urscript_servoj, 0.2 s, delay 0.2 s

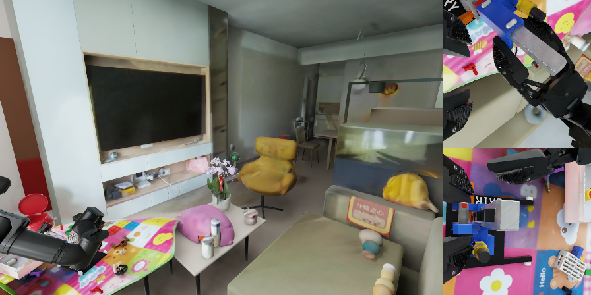R joints -50 -45 66 -117 -13 50 55, 379 -41 129, -5 50 -86, 99 11 1, 41. L joints 7 51 -35 -126 68 21 -8, 280 -25 154, 33 -89 -32, -60 -46 66, 44. Camera -243 -1218 1021, 89 39 -24, 41 -91 0
servoj([-0.8776, -0.7813, 1.1521, -2.0410, -0.2282, 0.8705, 0.9522]) # right
rq_move(129) # right
servoj([0.1235, 0.8822, -0.6162, -2.1971, 1.1829, 0.3724, -0.1414]) # left
rq_move(117) # left

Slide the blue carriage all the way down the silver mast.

servoj([-0.8606, -0.7724, 1.1651, -2.0076, -0.2154, 0.8392, 0.9403]) # right
rq_move(255) # right
rq_move(116) # left
